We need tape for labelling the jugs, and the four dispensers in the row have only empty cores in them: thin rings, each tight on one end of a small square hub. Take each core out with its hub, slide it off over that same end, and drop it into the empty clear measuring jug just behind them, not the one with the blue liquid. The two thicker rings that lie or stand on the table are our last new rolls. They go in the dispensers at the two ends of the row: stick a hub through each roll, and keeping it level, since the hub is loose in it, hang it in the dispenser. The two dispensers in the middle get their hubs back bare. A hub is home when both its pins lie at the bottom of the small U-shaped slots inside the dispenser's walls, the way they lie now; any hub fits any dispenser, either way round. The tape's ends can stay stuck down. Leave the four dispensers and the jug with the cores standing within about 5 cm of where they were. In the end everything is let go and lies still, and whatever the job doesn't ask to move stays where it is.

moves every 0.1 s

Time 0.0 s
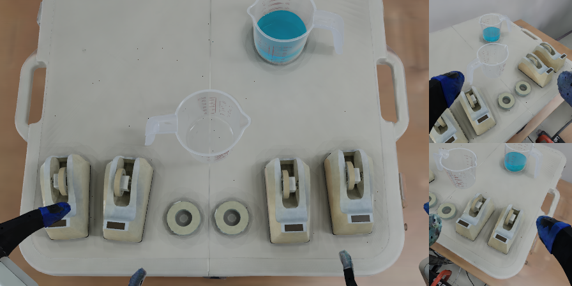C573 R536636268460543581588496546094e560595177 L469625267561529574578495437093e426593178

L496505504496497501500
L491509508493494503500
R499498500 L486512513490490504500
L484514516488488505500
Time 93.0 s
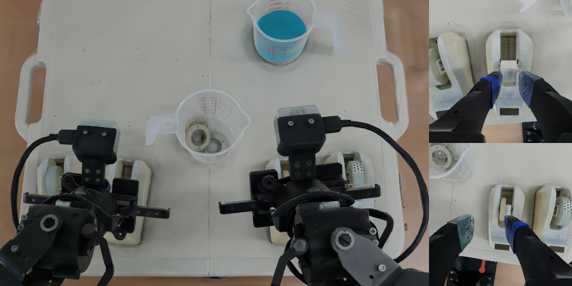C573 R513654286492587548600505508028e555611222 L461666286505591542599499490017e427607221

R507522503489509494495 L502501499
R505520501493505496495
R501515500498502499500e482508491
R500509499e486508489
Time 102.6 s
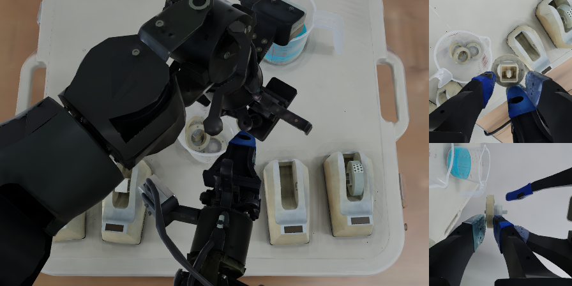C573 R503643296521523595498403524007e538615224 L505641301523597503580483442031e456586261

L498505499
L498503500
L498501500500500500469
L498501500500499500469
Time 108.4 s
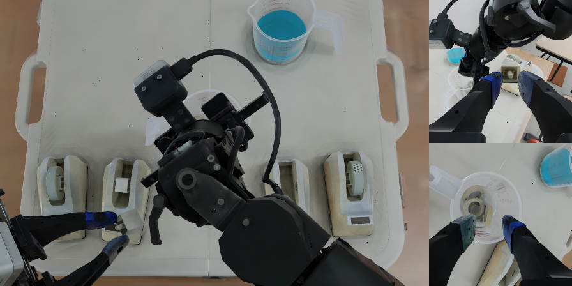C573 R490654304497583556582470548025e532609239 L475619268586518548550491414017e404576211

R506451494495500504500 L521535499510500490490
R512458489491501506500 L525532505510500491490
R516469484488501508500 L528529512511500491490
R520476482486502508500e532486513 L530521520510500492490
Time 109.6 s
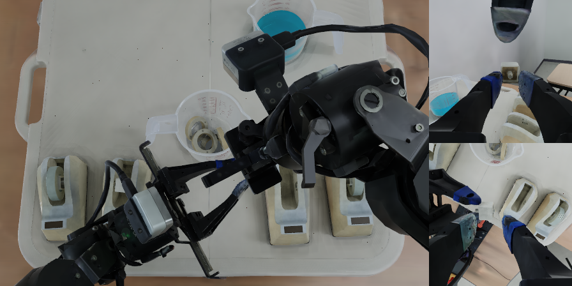C573 R505632286477596515587514547025e559593248 L504637286587480546548507413017e440612228

R499503499e504494503 L503500504
R502501502 L501499502
R501500503 L501499502
L502499502
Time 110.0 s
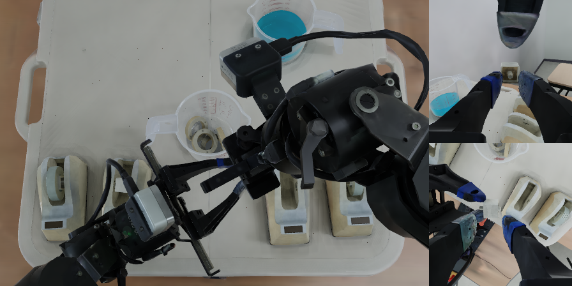C573 R504632286477596514587514548025e560592248 L504638286586480546548507413017e441612228

L502498502
L501499501
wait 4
R499504499500501499500
R498509498501501497500
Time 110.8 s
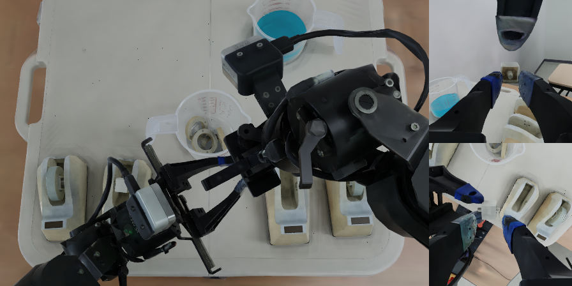C573 R505633286478596515587513547025e560592248 L505637287586480546548507413017e441612228

R497510498
R496508497e502494504
R498505498e504491505
R501502499
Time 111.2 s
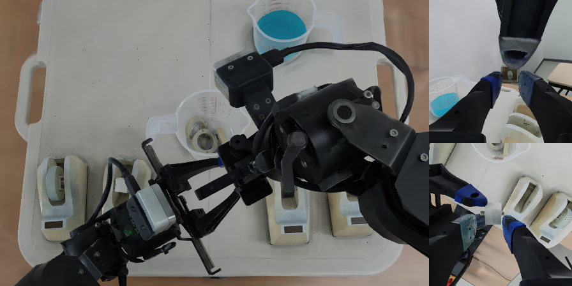C573 R504636285479597515587511547025e560591249 L505638286587480546548507412017e441612228

R501500501500500500474
R500500500499500500475
R500500500500500500483
R500500500500500500483
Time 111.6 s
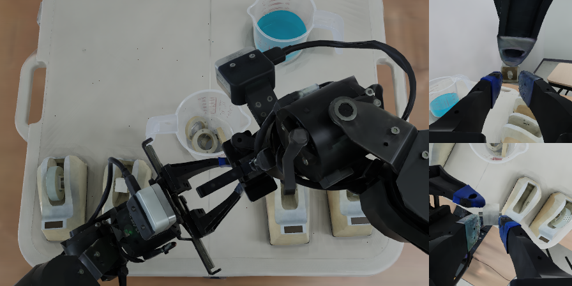C573 R504636286479597515588512547018e560591250 L505638286587480545548507412017e441612228

R500500499500500500483
R500500500
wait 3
L500500500500500500514
L500500500500500500514
L500500500500500500511
hold
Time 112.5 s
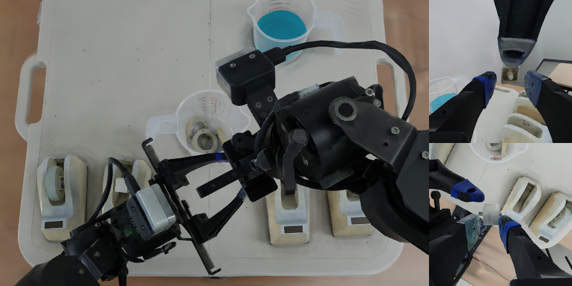C573 R504636285479597515588511547018e560591250 L505638286587480545548507412029e441612228

hold
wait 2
L495499497
L489498494
R502505497502504500490 L478496488
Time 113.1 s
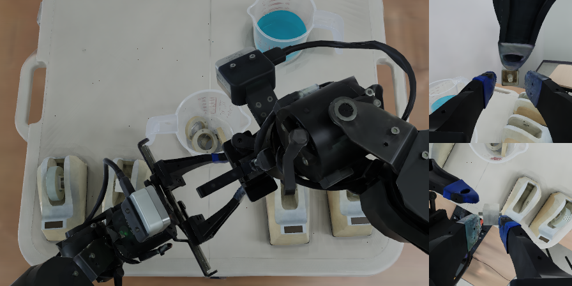C573 R504636286480597517588511546018e561591249 L503636285587479545547508412029e438611227

R504510495504509499490 L469495482
R507518490505513499490 L464489480
R507523487506515499490 L462484479
R509526484506516498490 L472488484
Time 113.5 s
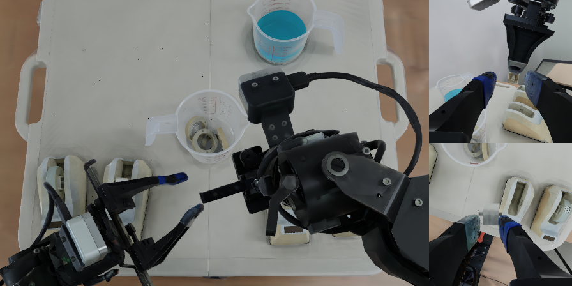C573 R507642285485595528595506529018e562594245 L490632279587479545548508412029e427607220

R508526484506516498490 L482493489
R506533483503517502490 L493496494
R507539485502516502490 L497499497
R512539496501511500490
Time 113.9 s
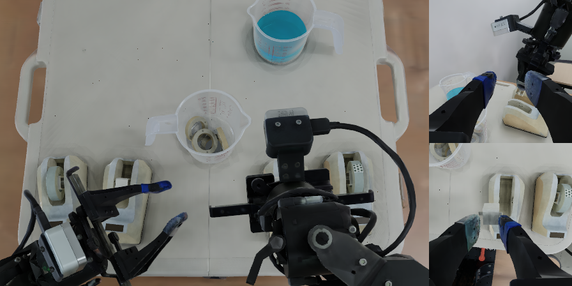C573 R512655283497591542600501506018e556609227 L486631276587480545547508412029e423605218

R512538502498505501490
R510527505e484510485
R507517505e483510487
R500510498
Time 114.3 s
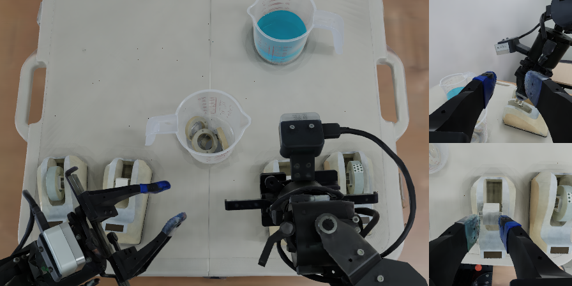C573 R516663285498591542600501503018e551613222 L486631276587480545547508412029e423605218

R499505497
R499501499
R498501499
R498501499
R498501499
hold
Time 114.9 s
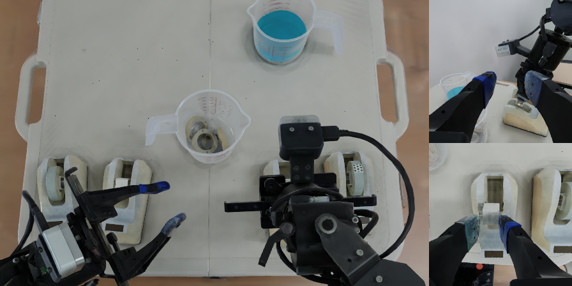C573 R516664285498591541600501503018e550613221 L486631276587480545547507412029e423605218

hold
hold
R501502502
R501504503
R502505504
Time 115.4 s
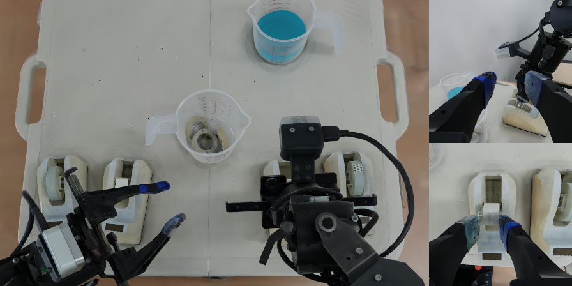C573 R516666285498591541600501503018e550613221 L486631276587480545547507412029e423605218

R501505504e490504496
R501504503e489504494
R500505500
R500506498
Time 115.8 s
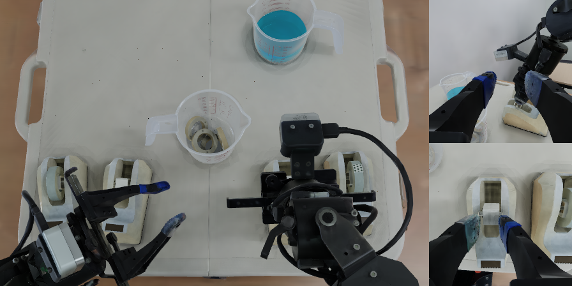C573 R517667287498591541600501503018e547614220 L486631276587480545547507412029e423605218

R501505500
R500504500
R500503500e493502496
Re494502496
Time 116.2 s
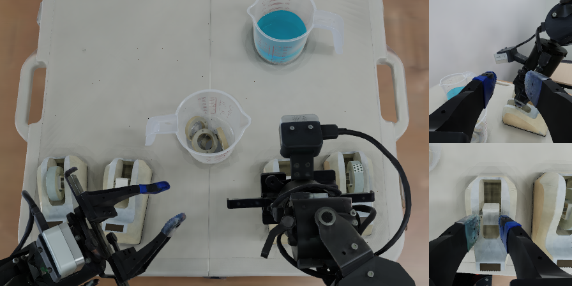C573 R516668287497591541600501503018e546615220 L486631276587480545547507412029e423605218

hold
hold
hold
R500500499500500500514
R500500499500500500510
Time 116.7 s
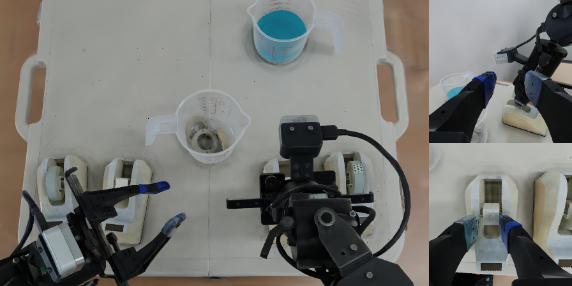C573 R516669287497591541600502503023e545615219 L486631276587480545547507412029e423605218

R500500500500500499507
hold
hold
hold
R500494500
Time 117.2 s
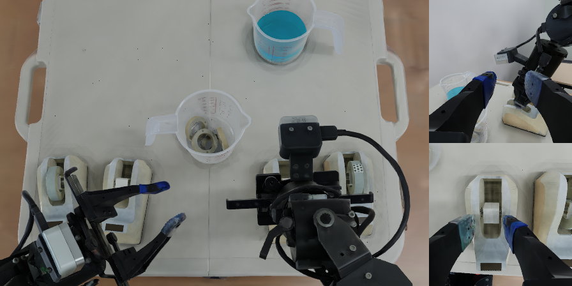C573 R516668286498591541600501503027e545615219 L486631276587480545547507412029e423605218

R500488500
R500476498501500500508
R501469495501500500508
R501467494502500500511e502500493
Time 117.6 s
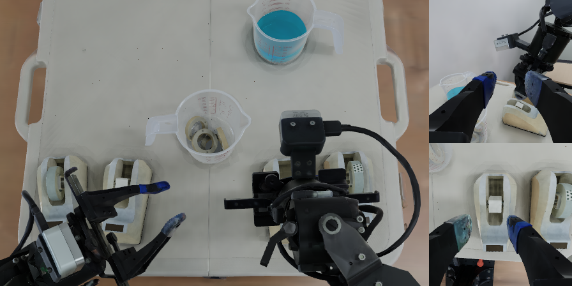C573 R516661285497591541600502503034e547615219 L486631276587480545547507412029e423605218

R501469493501500500508e499501493
R499478494500500501507
R498485498
R500493499
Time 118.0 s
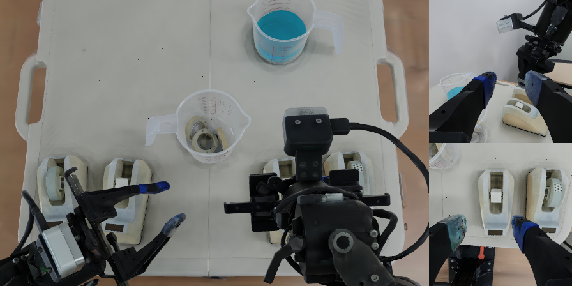C573 R516652283497591541600502503044e547615218 L486631276587480545547507412029e423605218

R501496500
R501498500
hold
hold
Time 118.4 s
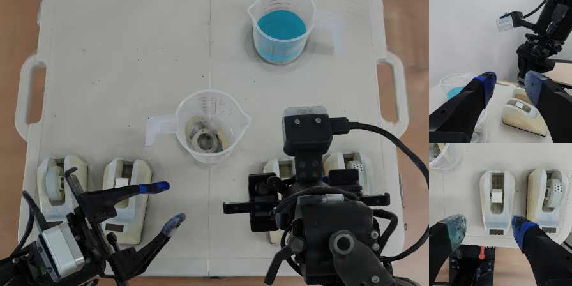C573 R516651283497591541600502504045e547615218 L486631276587480545547507412029e423605218

hold
hold
hold
hold
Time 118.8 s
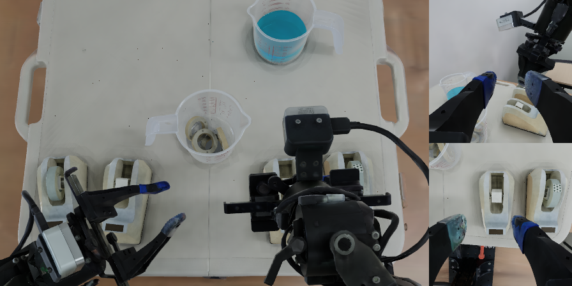C573 R516651283497591541600502504045e547615218 L486631276587480545547507412029e423605218

hold
hold
hold
hold
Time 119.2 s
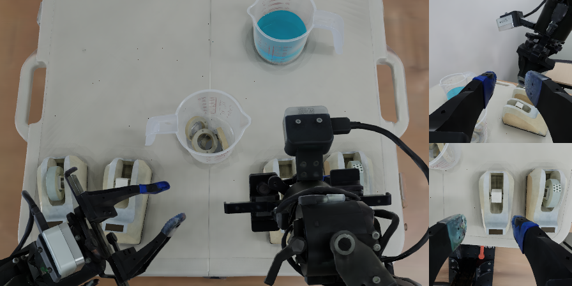C573 R516651283497591541600502504045e547615218 L486631276587480545547507412029e423605218

hold
hold
hold
hold
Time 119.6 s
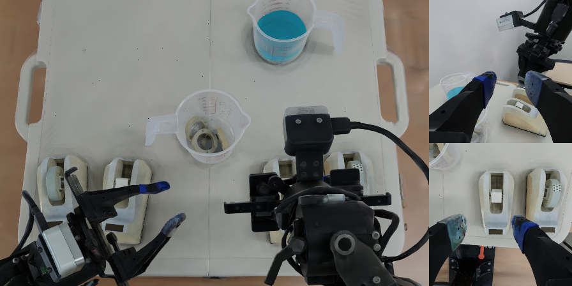C573 R516651283497591541600502504045e547615218 L486631276587480545547507412029e423605218

done
